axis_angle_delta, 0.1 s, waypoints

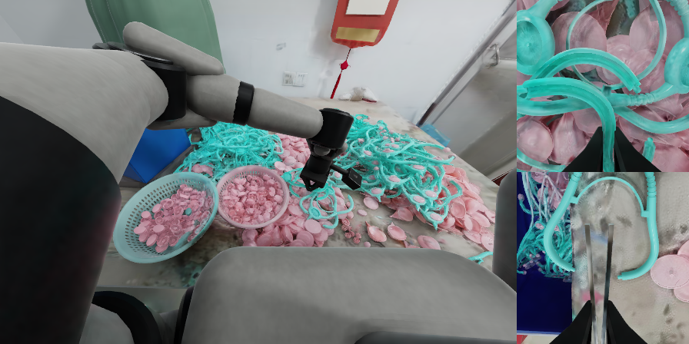R 141 -583 99, -1 -1 -100, 100 2 -1, 9. L 369 -109 71, -1 -2 -100, -86 51 0, 7. Base. Camera 63 59 453, 70 -1 -72, 0 -100 1

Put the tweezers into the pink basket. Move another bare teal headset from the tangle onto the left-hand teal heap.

right position: 0.2 -0.2 1.0; rotation: -0.73 -0.68 -0.12 0.8; gripper: 0.0
left position: -0.4 0.0 0.2; gripper: 0.0
base: 0.0 0.0 0.0
